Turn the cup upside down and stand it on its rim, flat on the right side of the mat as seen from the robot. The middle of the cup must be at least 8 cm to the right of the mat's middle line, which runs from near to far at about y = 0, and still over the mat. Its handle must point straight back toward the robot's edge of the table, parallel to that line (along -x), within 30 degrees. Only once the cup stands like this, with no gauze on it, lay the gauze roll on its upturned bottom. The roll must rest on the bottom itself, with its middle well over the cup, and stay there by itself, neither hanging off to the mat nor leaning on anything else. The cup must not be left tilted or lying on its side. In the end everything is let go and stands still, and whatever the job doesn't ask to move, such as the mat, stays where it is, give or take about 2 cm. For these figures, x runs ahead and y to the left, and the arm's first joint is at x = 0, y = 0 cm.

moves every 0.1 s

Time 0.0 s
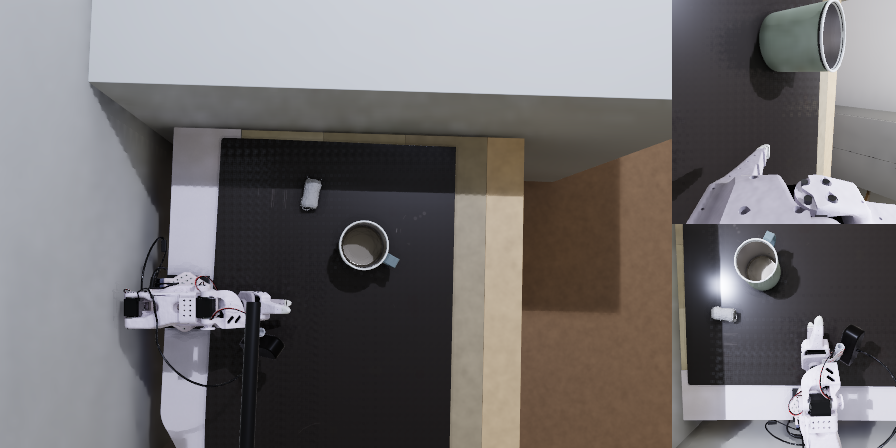C587 R486826232582558501442582503115

R505497503495495501489
R510493507491490502489
R518487514483481504466
R524484520478474505472
R527485525476470505460
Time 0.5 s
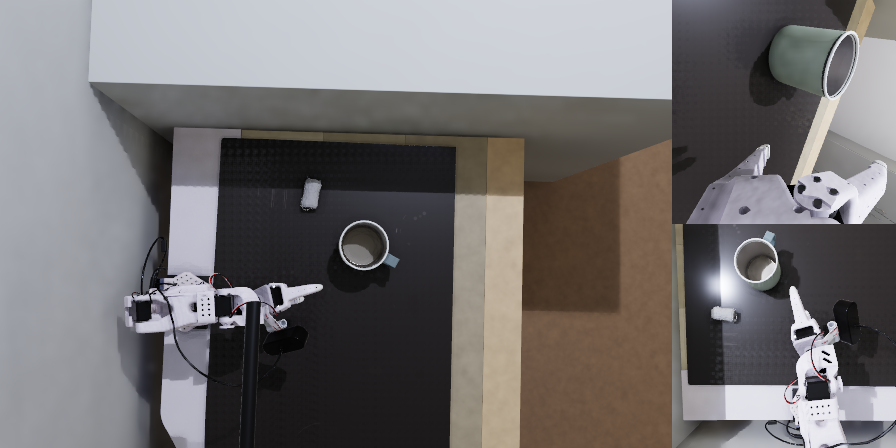C587 R494822237575566506440572465078

R526487526476470504469
R524491528477469504471
R523494530477469504485
R521499532478468503487
R520501533479468502492
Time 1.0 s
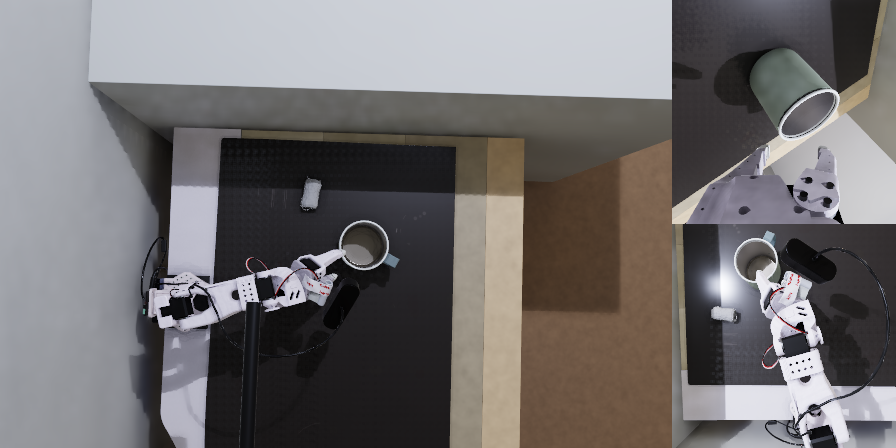C587 R507818249566574516472544415041

R518503534479467502489
R517502535480467502493
R513502532483471502491
R510502529486474500494
R506501522491482500495
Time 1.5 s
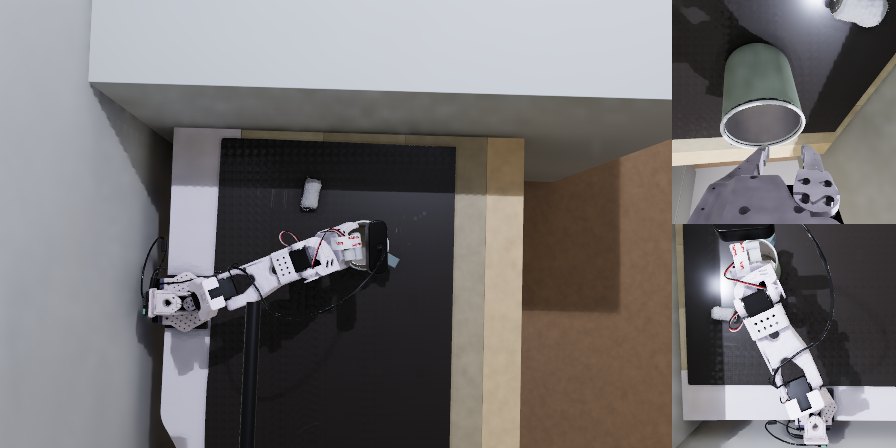C587 R515819263554581521517514402028

R503501516494488501500
R500500510497493500500
R498500507499497500500
R498500504
R498500504
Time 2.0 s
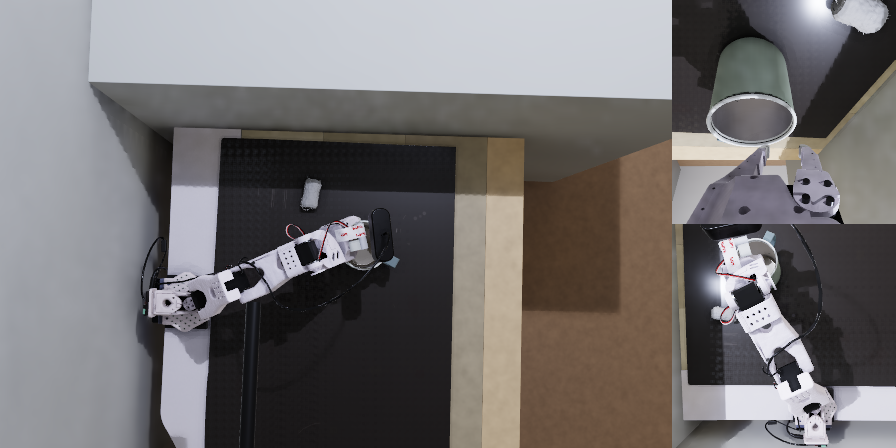C587 R516820265552582522523511403026

R498500504
R498500504
R498500503
R498500501
hold
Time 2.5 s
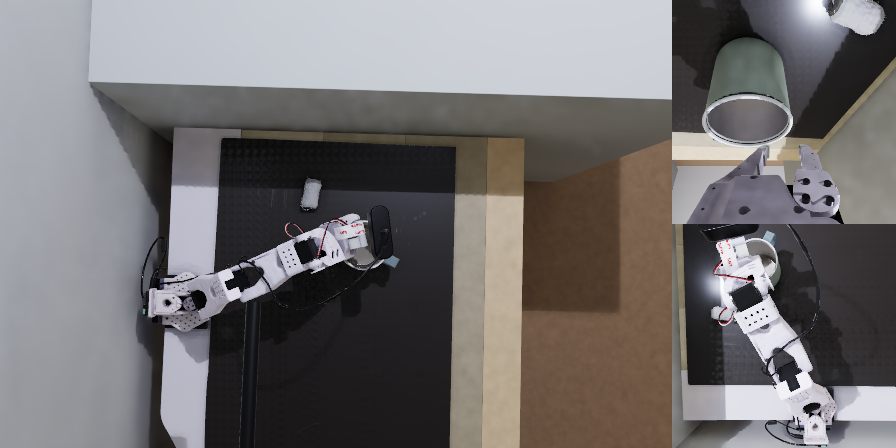C587 R515819266552582522524511404026

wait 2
R501504500
R501507501
R502513502
R504516503500500500500
R503519503
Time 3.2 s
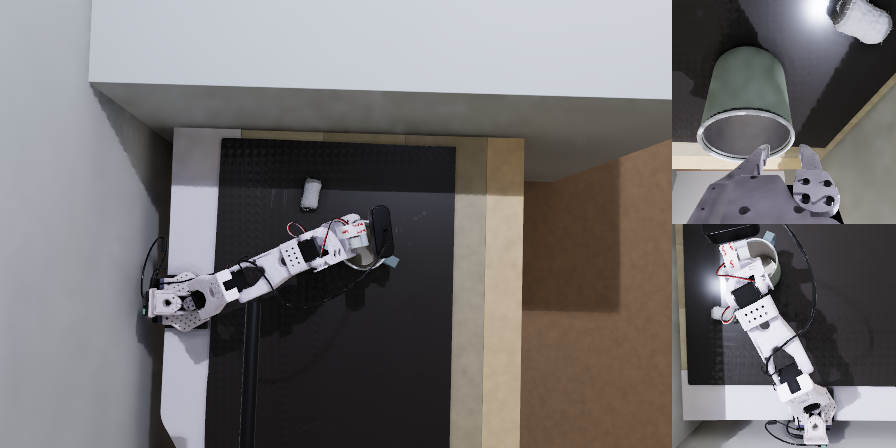C587 R516825266551583522524511404026

R504519503499500501500
R502517501
R502511502
R500505505500498500494
R498503507500497500494
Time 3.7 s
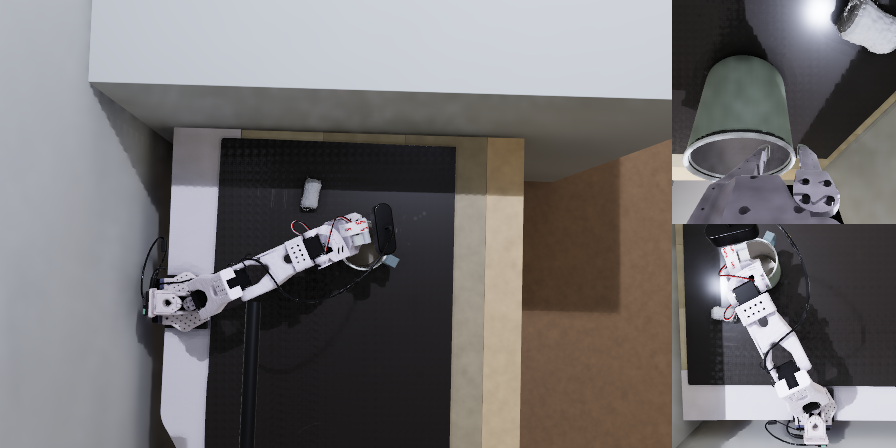C587 R516830268549585522525510404023

R498501509500497500485
R498500509500497499488
R499500506500498499482
R501499502500499499489
R502499500500500499495
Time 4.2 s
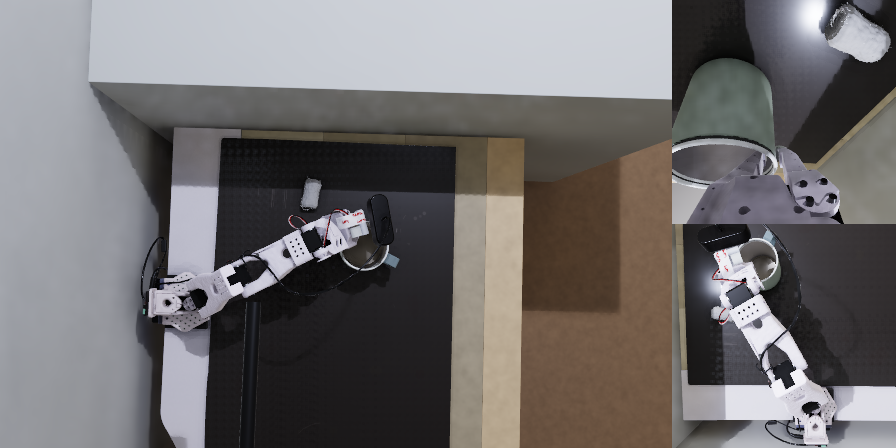C587 R515831271547585523529510405005

R502499500501501499495
R502499500501501499495
R502499499
R502499499
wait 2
R500495500
R499490499
R497482498
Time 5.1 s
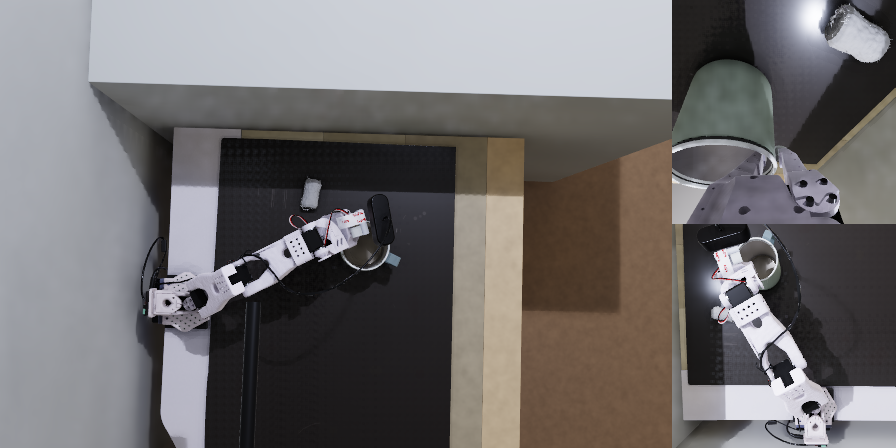C587 R515831271546586523529510405005

R495475497
R489477494
R485480492502500496496
R479485489502500496496
R477488488503500495496
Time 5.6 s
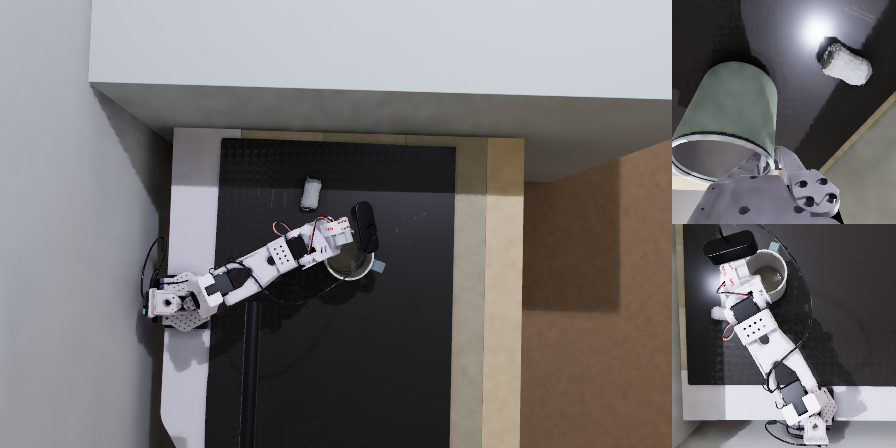C587 R505827266542588521528509404004

R475493486503500495496
R475496486502500495496
R482499490502500495496
R489502494502500495496
R497505497502500495496
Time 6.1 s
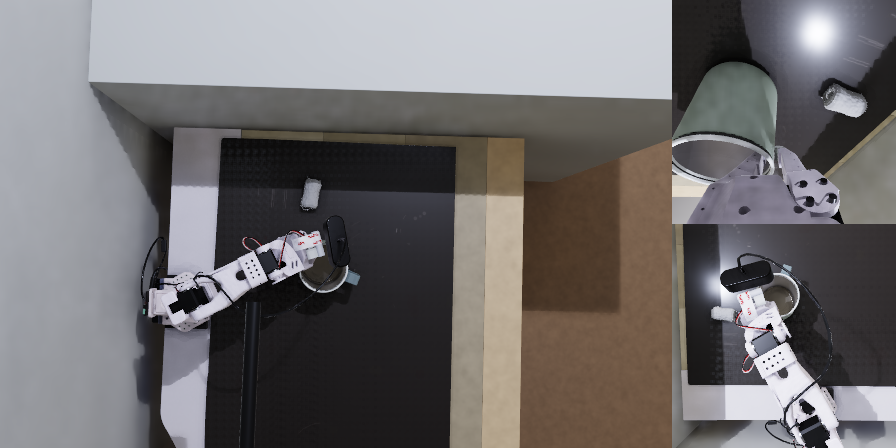C587 R495829261544587521529509405004

R499508499502500497496
R500509500
R500508499
R499506499
R498505499
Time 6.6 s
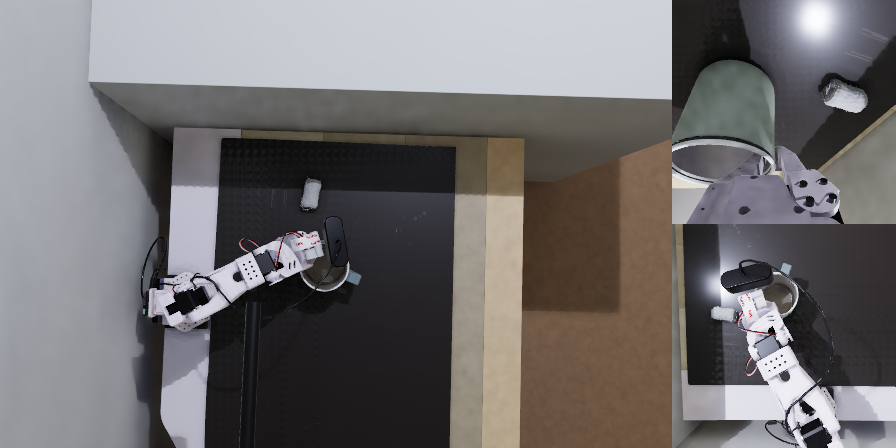C587 R496830262549584524529510405004

R498504498
R498504498
R499504498
R498505498
R499503499
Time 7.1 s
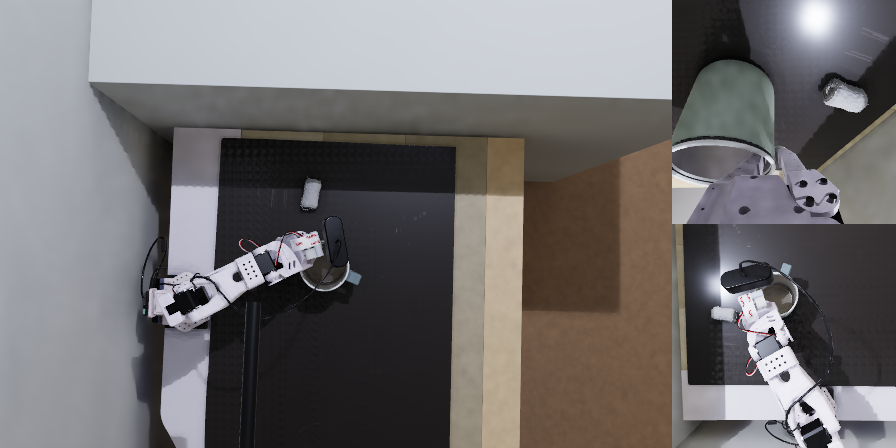C587 R496830262550583525529510405005

R499503498
R499503499
R500502498500501501516
R501502497500502501516
R504501494499503502523
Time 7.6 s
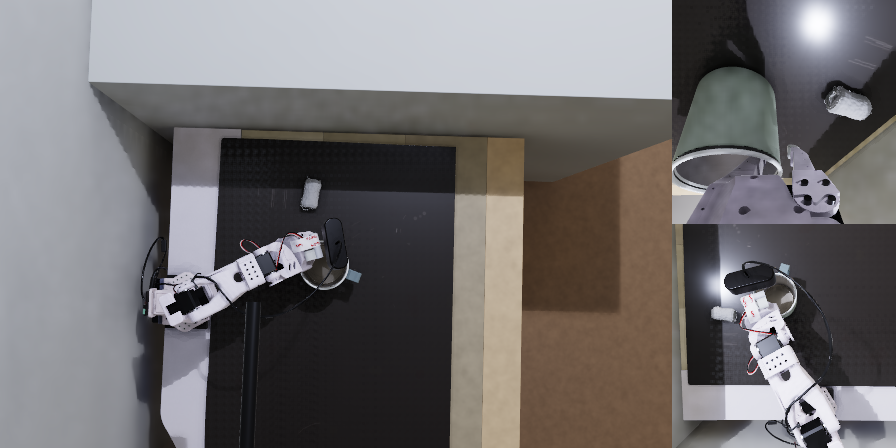C587 R496832260547585522528510404019

R508496493499504501513
R509497496501508505508
R510496499502512508500
R512497501504519513500
R514496501504523514500
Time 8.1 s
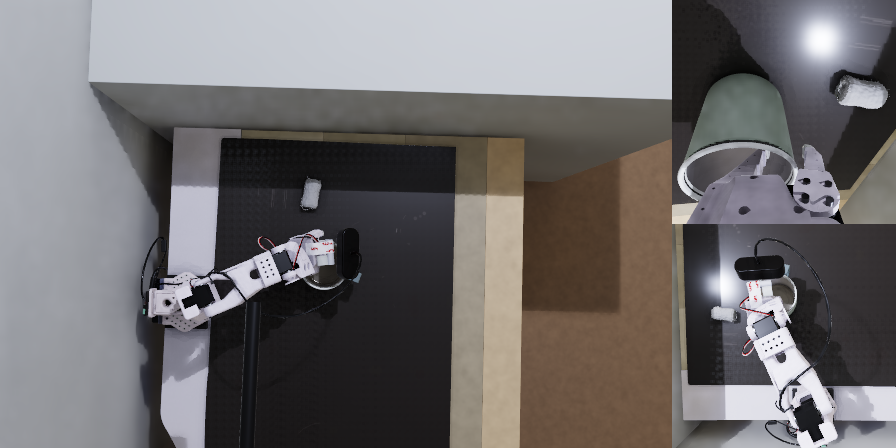C587 R499833259537591516509513401029

R515496501504526514500
R515497501503529515500
R513496501502523511500
R511496501501518507500
R508496503501508502490
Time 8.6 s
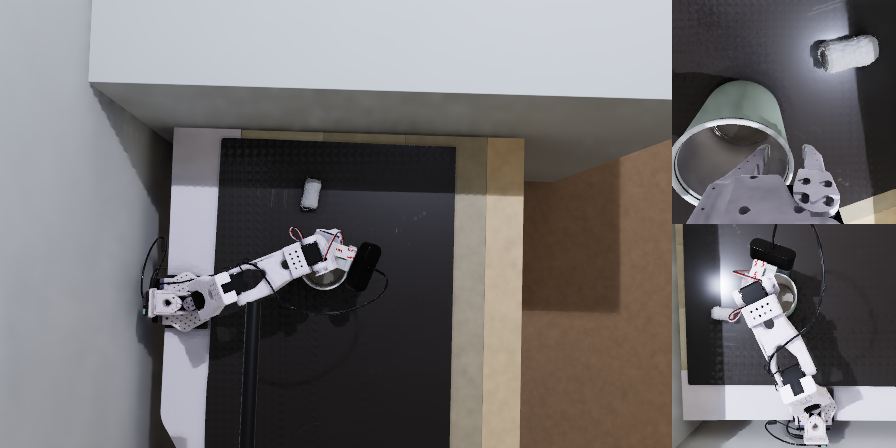C587 R504834259518598507465513407028

R506496506501501499490
R505495507501499498482
R504495509501498498488
R503495506501499498483
R501495505501500498489
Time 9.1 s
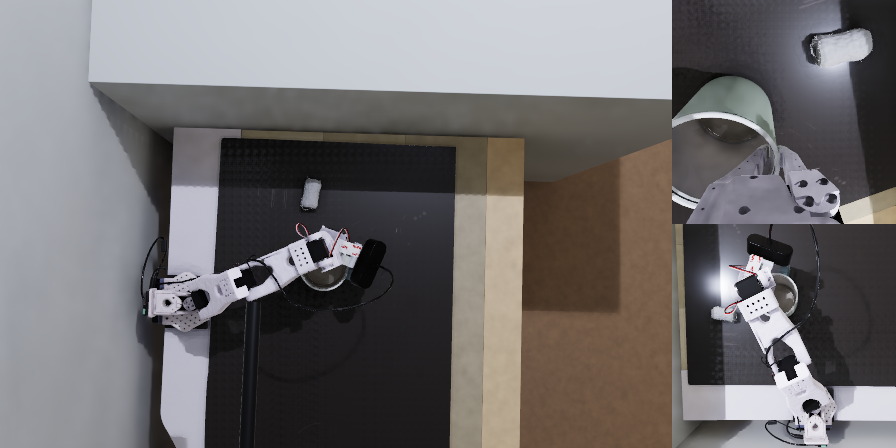C587 R506834260518598507465513407006

R500495503501500498495
R501495503501500498495
R502494503501500497495
R502494503
R501495502
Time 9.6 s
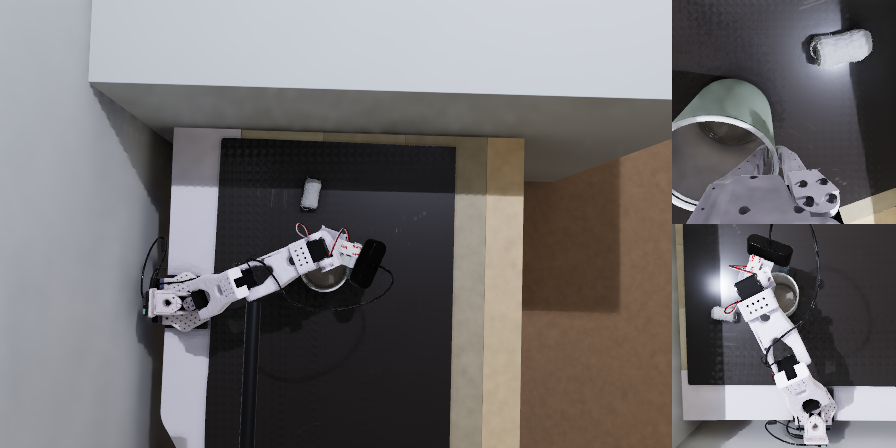C587 R506834260517598507464513408005

R500497502
R501497502
R500497501
R501498501
hold
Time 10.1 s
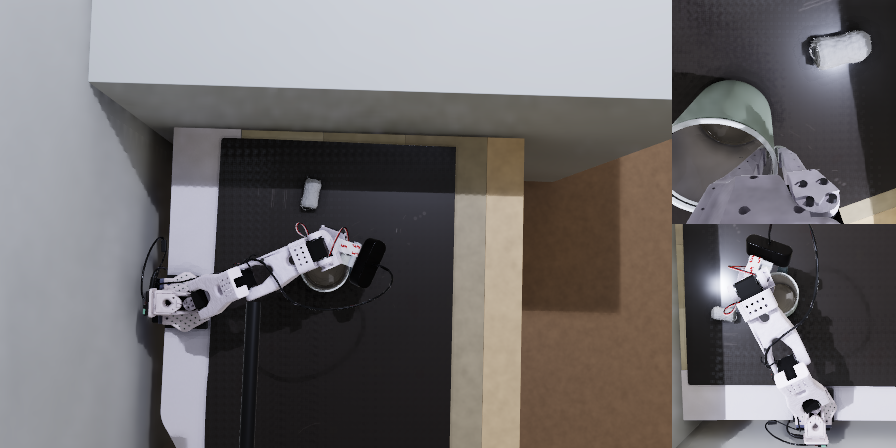C587 R506834260517598507464513407005

hold
hold
hold
R499494500500500499496
R498489500501500498496
R497477500503500493496
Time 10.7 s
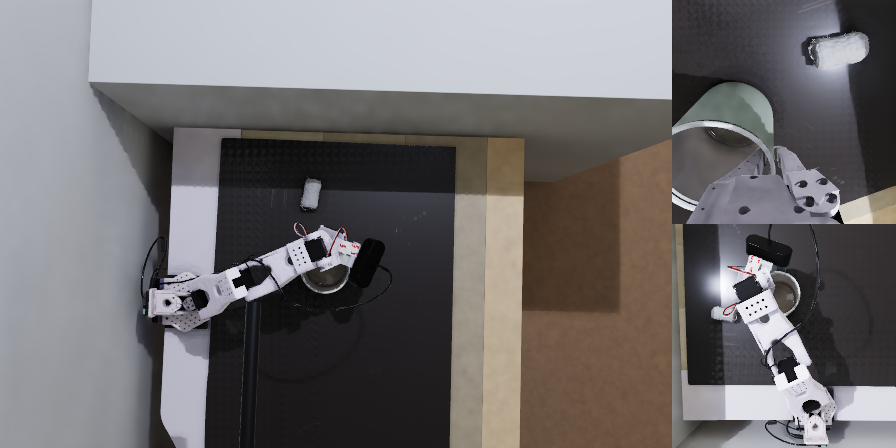C587 R505832260519598508465514407004

R496466500505500490496
R500467494507504487497
R504472490508507485497
R508478480509513482497
R513480473511517480497
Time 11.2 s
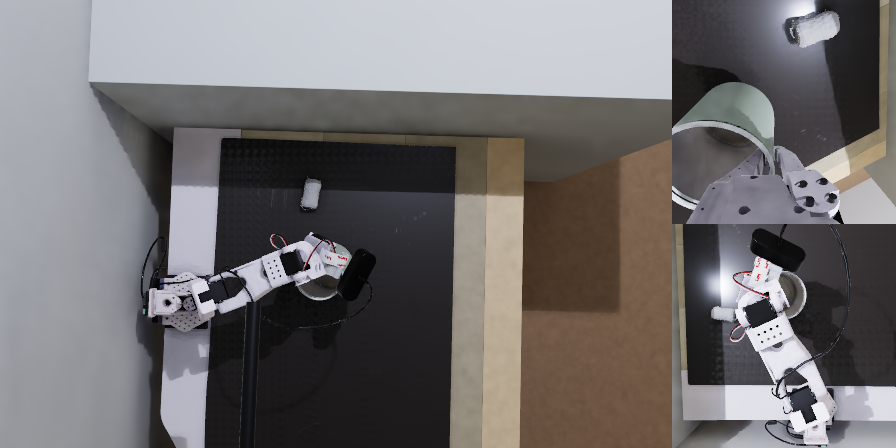C587 R505820256541590515460532414004

R513482469511519479497
R511484470511519479497
R510486469510518478497
R509487469509517477497
R507489469509517476497
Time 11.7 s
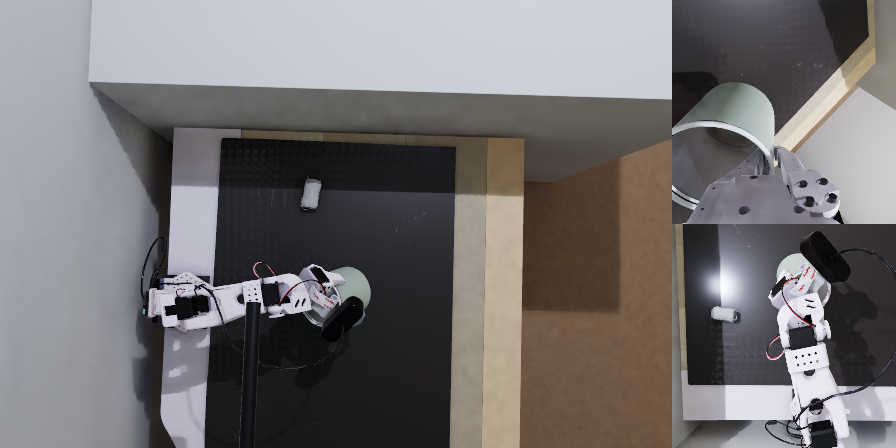C587 R510816242573568510453560435004

R506490469509517475497
R504493469508516475497
R503494469508515474497
R501496470507514475497
R500498471506513475497
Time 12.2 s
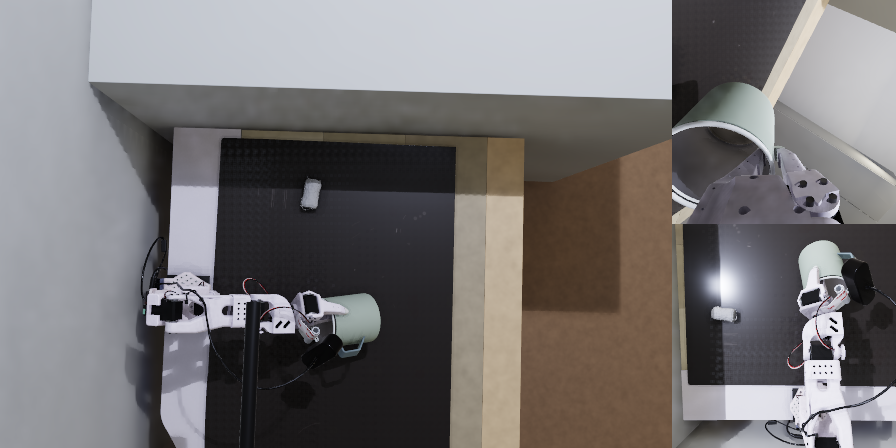C587 R511817229594534495467584456004

R499500473504512477497
R498503475504511479497
R498508478503509482497
R498509481502508484497
R498509487501505488497
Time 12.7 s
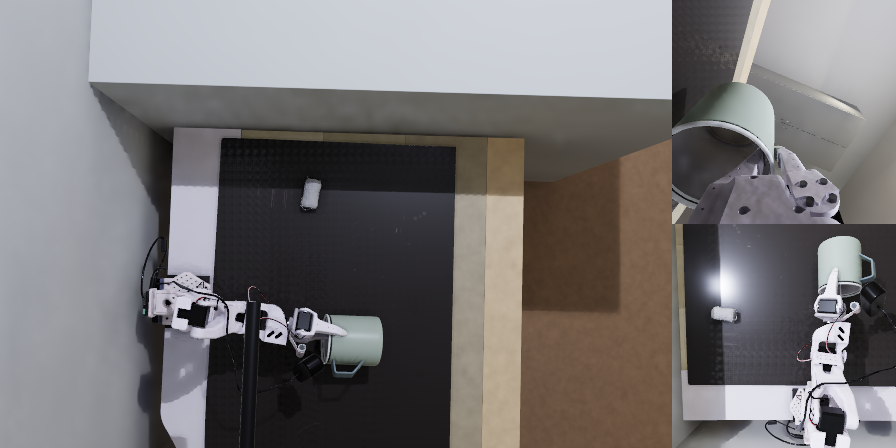C587 R510820219598505482489593464004

R499511492501503492497
R500510499500500494497
R502508501499500496497
R503503501499499496497
R502503501500499497497
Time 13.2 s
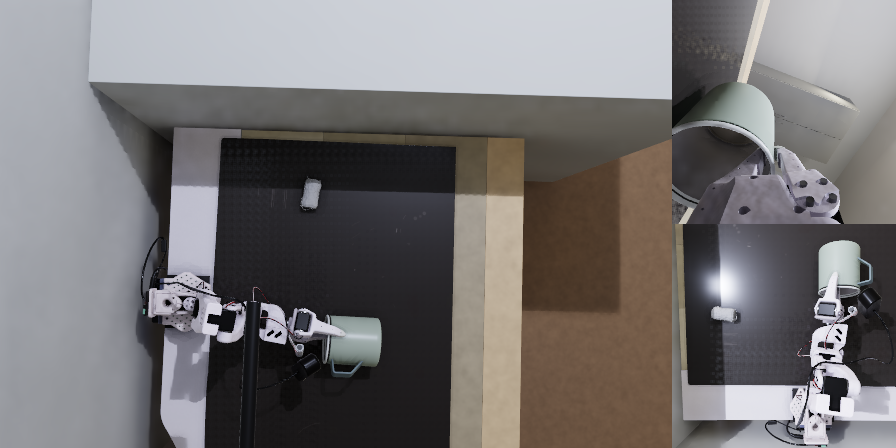C587 R509825219598499481494593465004

R501502500
hold
hold
hold
R501500498503500499497
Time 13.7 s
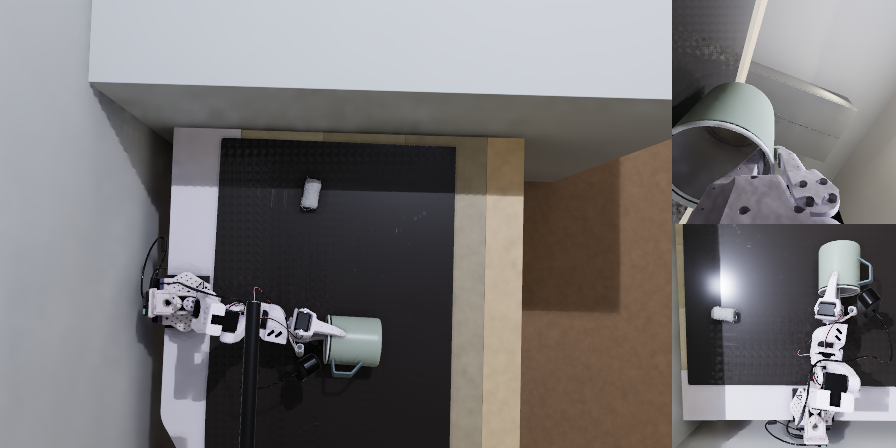C587 R509825219598498481495594465004

R500500496506501499497
R499501493512502499497
R499503490517503500497
R498504492514503501497
R498502494509502500497
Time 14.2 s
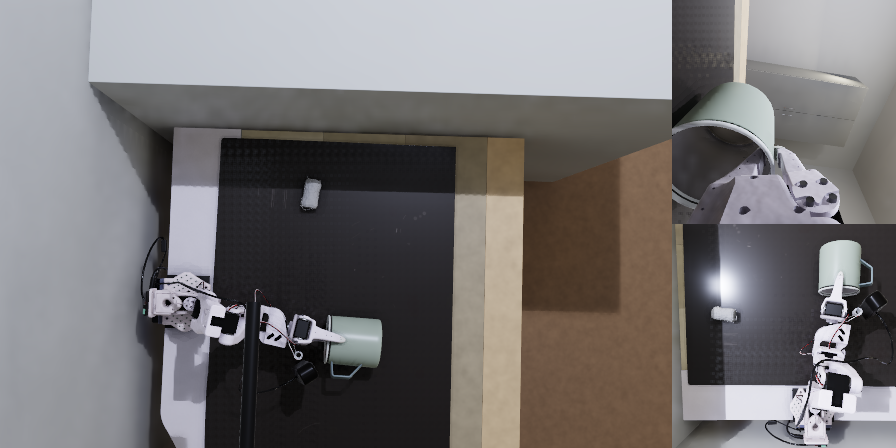C587 R509825216597498478499599486004

R499502496505501500497
R500502498
R499502499
R499502499
R500502499
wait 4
R500503501
R500506501
R500506501
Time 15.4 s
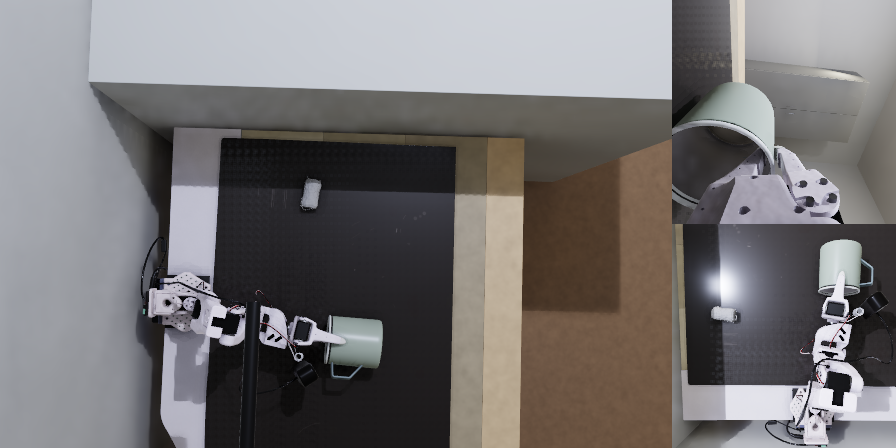C587 R509825215597498477500599489004

R500509502500499502497
R499507502
R499504502
R499505502
R499505502
R499504502
R499504502
R499504502
R500503501
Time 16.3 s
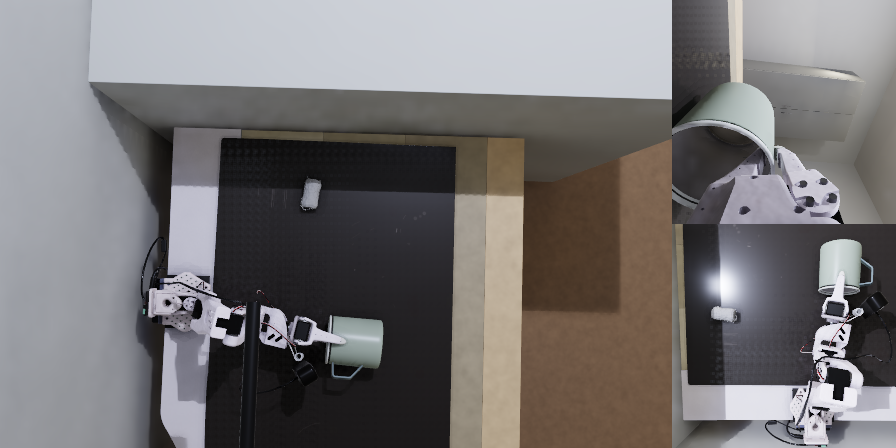C587 R509826215597495477502599488004

R500503501
R500502501
R499502501
hold
R500501502
R501501504500498501497
R501501504500498501521
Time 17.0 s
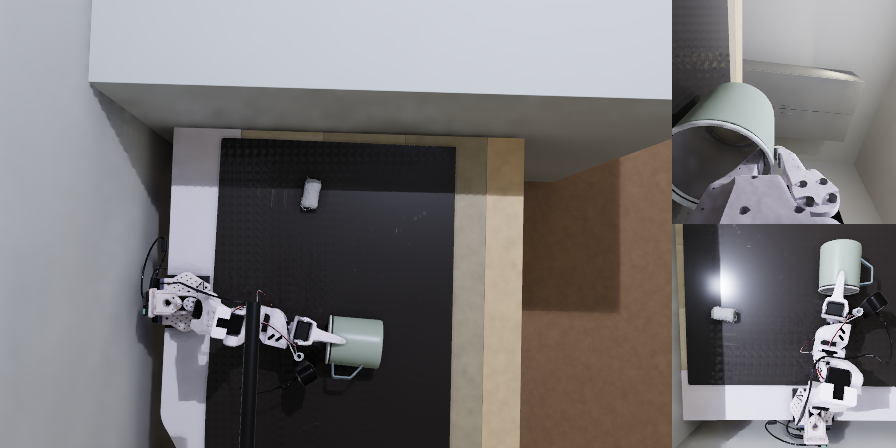C587 R510826216597496478501599488005

R500501503500499501521
R500500501500500500516
R500496498
R500496497
R500494497499501497500
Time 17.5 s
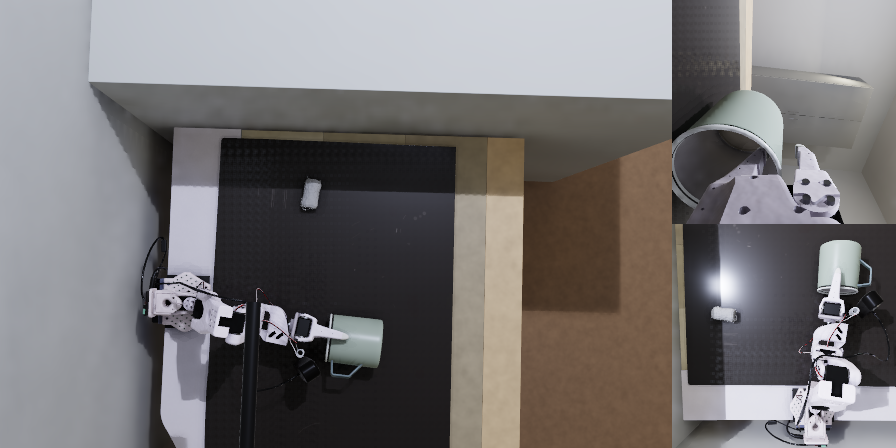C587 R510828217598500480498599489023

R500495498
R500505497500501499516
R500516497500501501516
R496513498500501502511
R493503499500501502500
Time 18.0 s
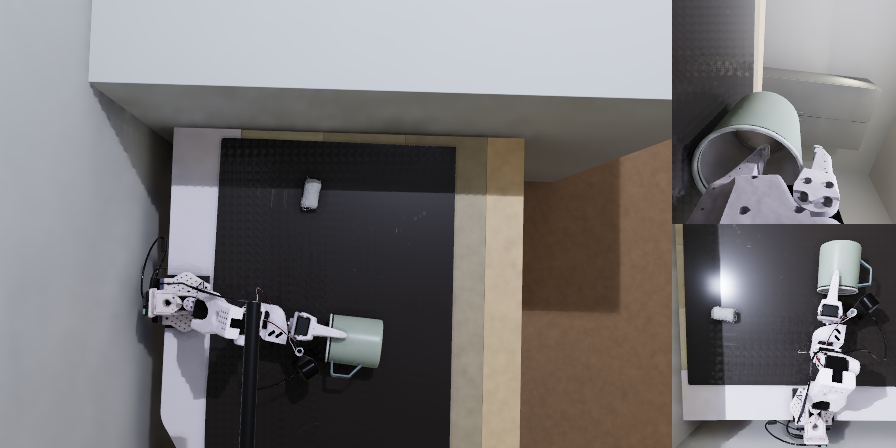C587 R509833217598504480494599490038

R485498500501501504500
R478499500501502506500
R478498499499502508500
R480497498497502510500
R485497496493502513500
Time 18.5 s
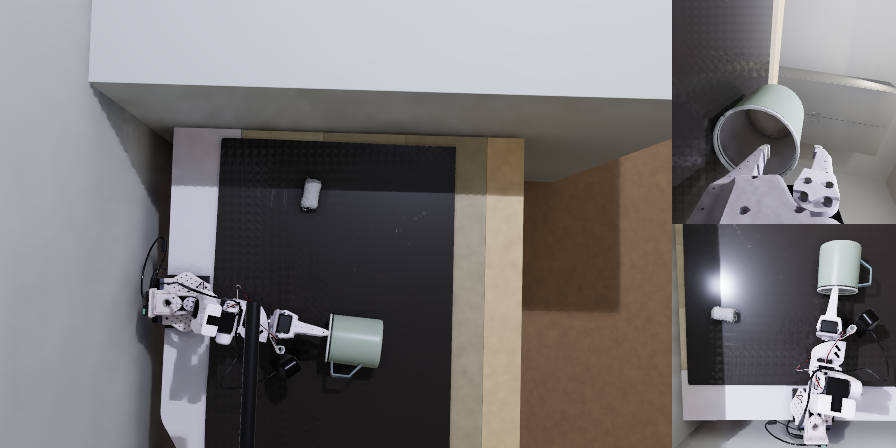C587 R500832218596517478480597488038

R489497495490501515500
R494494495488499515494
R496492494488498514494
R498491492486497515492
R500491491484495517495
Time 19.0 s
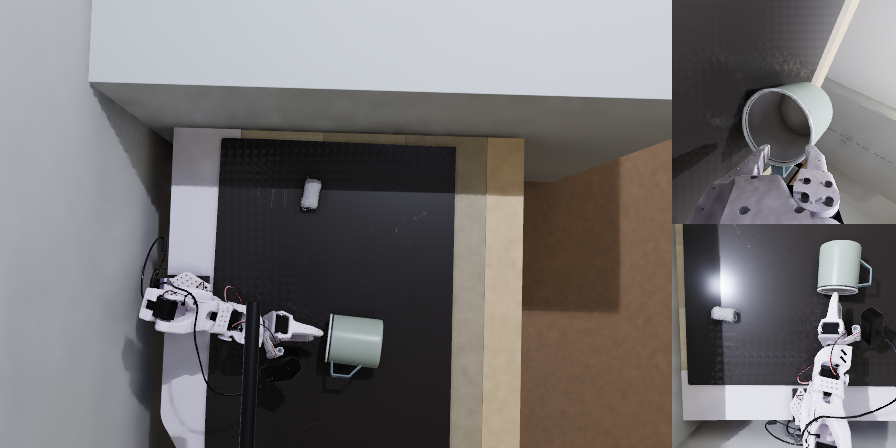C587 R496833217586546476449580468031

R506486486479492520493
R509485482476489523495
R510485480477487524493
R509489480479484526500
R511490479481482525495
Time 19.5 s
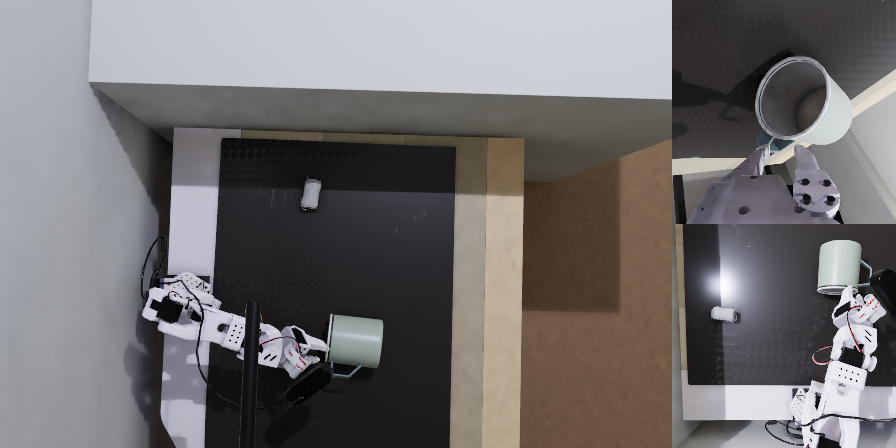C587 R500827209566570474438532428022

R511493478483480525500
R512497480485477525500
R513500481488476523500
R512502486492481517500
R508502489495486511500
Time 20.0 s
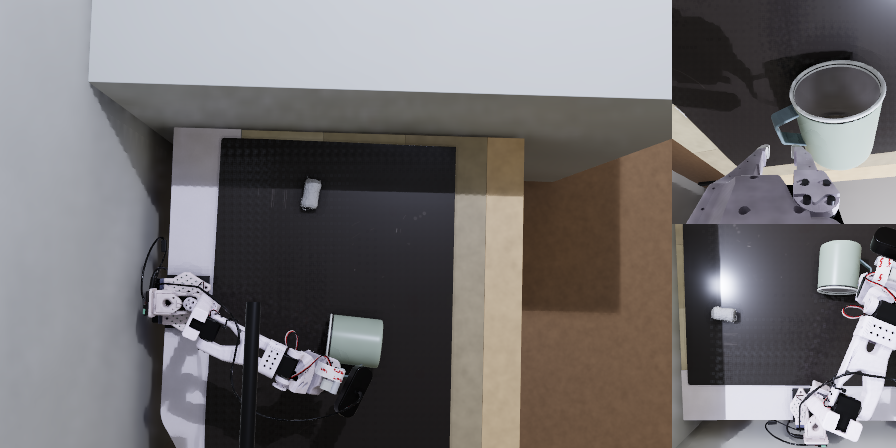C587 R505827202545587479464496407020

R503501493497493505500
R501499495
R500499497
R500499497
R500499496
R500499496
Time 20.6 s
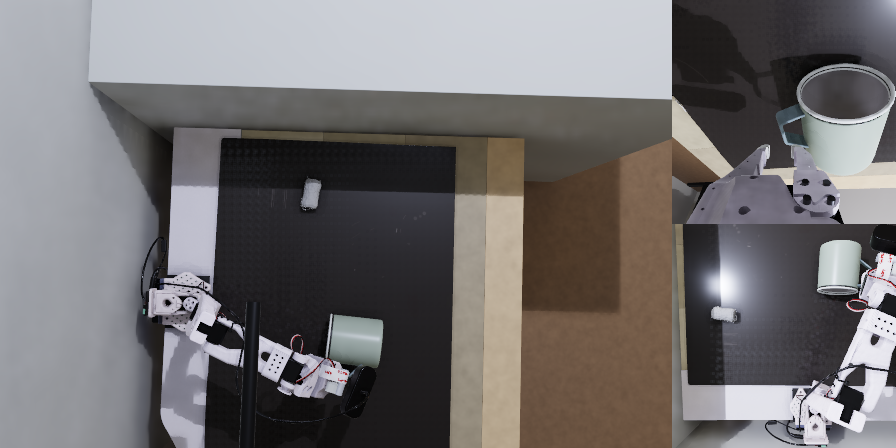C587 R506827201542588479471492405020

R500499498
hold
hold
R500501500501499503500
R500502501502497507500
R501505501503495511500
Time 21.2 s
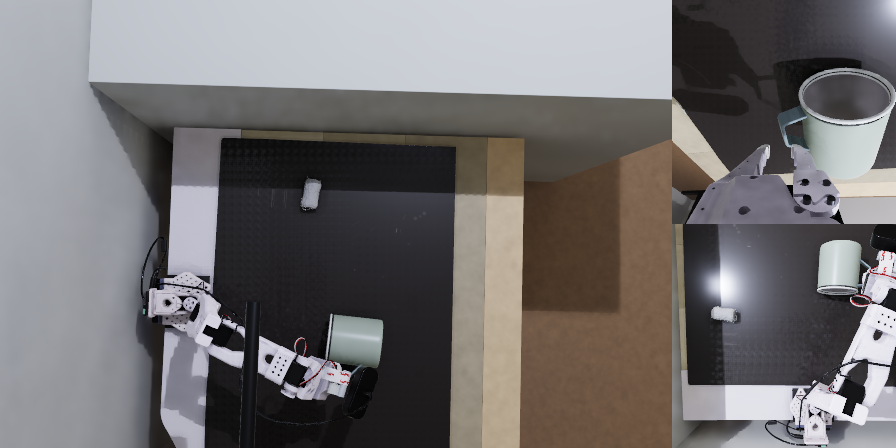C587 R506827200537591482474492404020

R502508502504494513500
R503512501503495510500
R505514501502497505500
R505515501501499503500
R505516500501499502500
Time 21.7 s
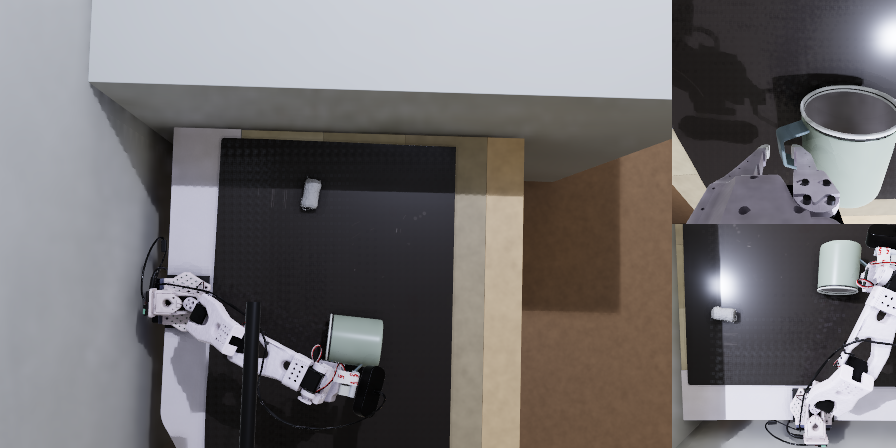C587 R506834200524596488479493402020

R505516500501499501494
R506515500500499501494
R505511500500499500495
R505508500
R504503504500498499500
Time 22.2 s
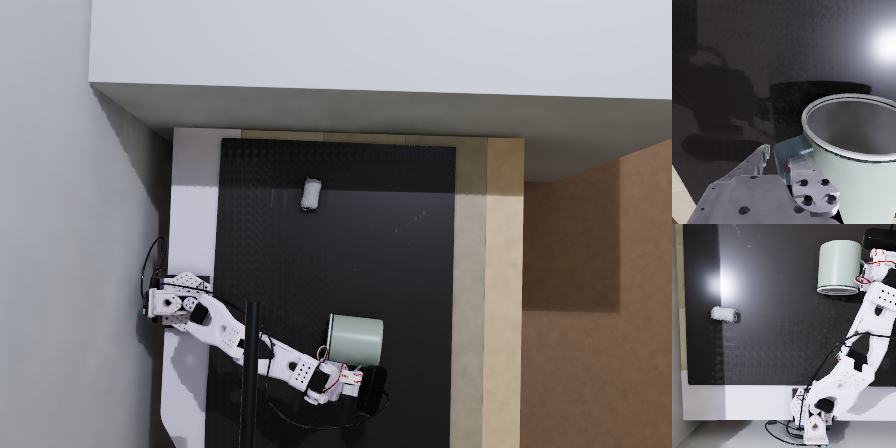C587 R507840199521597490479494402013

R503502509500496501500
R503500507500497500487
R503500506500498500487
R502500504500499500494
R502499502
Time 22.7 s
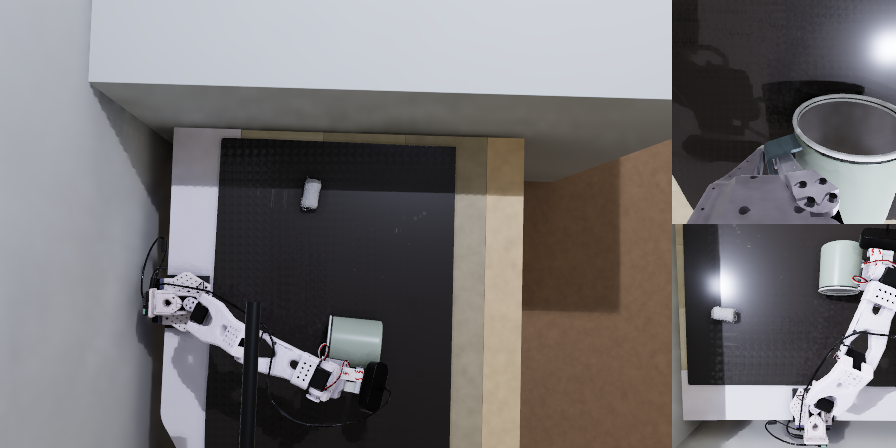C587 R508840200521597490481494402000

R502500502
R503500502
R502500502
R501499502
hold
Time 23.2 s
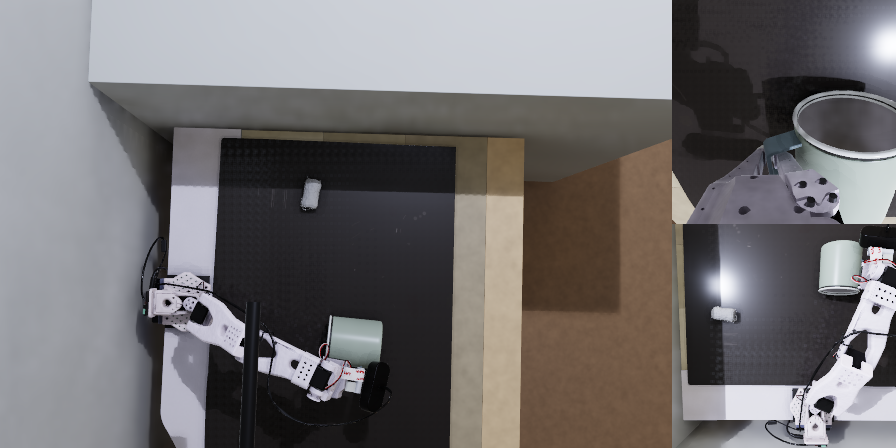C587 R508840200522597490481494402000

hold
R500496500499500498500
R501492500498500495500
R500486499496500491500
R500480496494501486500
R497478490493506483500
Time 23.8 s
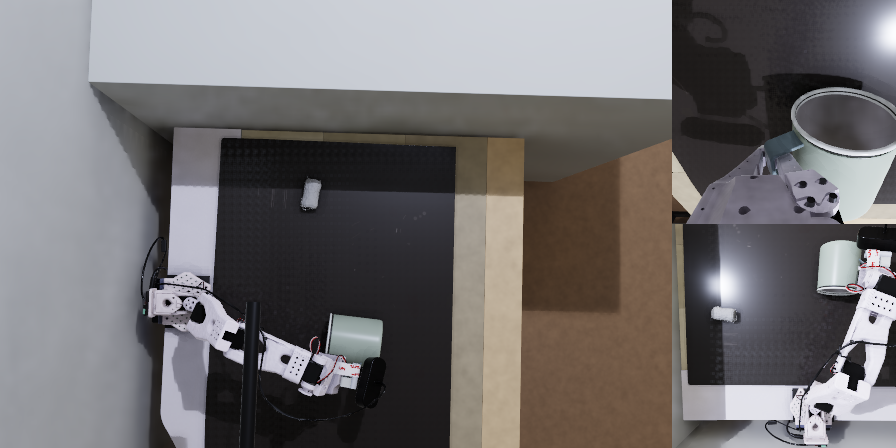C587 R508837202531594486482491402000

R495480484493509481500
R491484475492515478500
R489485469492518476500
R487487467492519475500
R486488468491519475500
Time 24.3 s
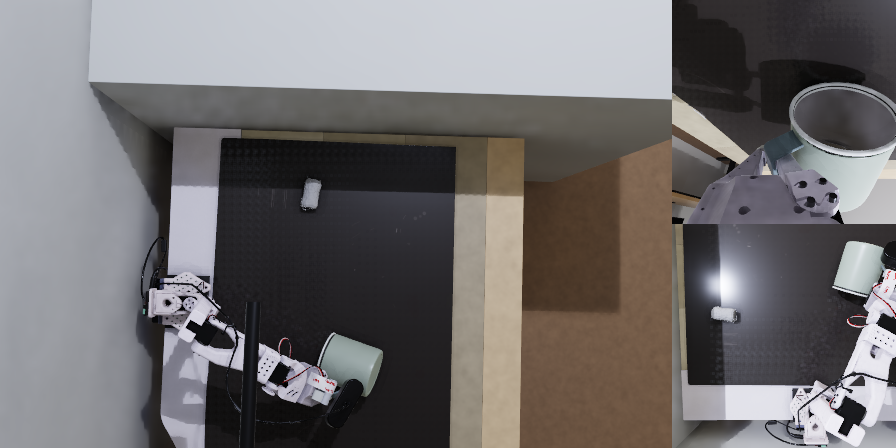C587 R503834192554576465457490410000

R485489469490518475500
R485490469489517475500
R485490469487516476500
R485490469485514476500
R486492469483513476500
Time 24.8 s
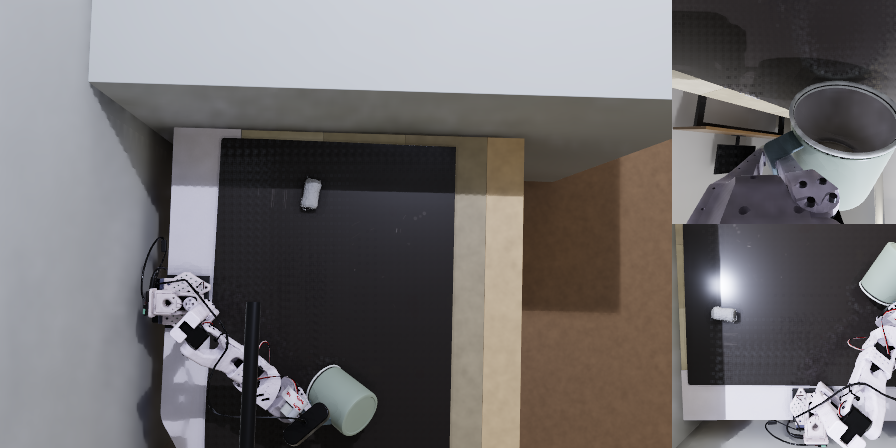C587 R496833179566543438434494426000

R487493470482512477500
R486492470481512476500
R484493470480512477500
R484494472481511480500
R485494476483509482500
